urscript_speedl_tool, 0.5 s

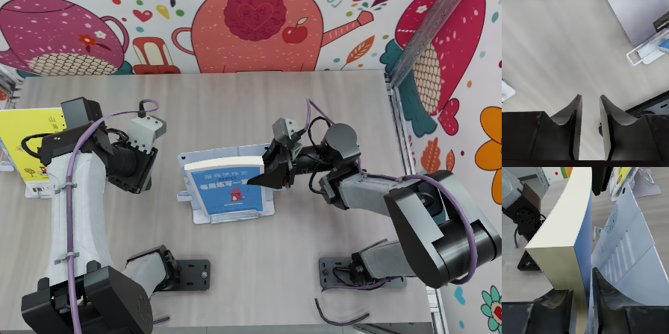R -8 650 220, -99 0 -13, -13 23 96, 14. L -245 677 217, 23 94 25, 87 -9 -48, 20. Camera 810, -1 94 35, 100 1 0

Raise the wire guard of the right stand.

speedl(in_tool([-0.001, 0.000, 0.000, -0.01, 0.00, 0.00]), a=5) # right
rq_move(255) # right
speedl(in_tool([0.000, 0.000, 0.000, 0.00, 0.00, 0.00]), a=5) # left
rq_move(197) # left
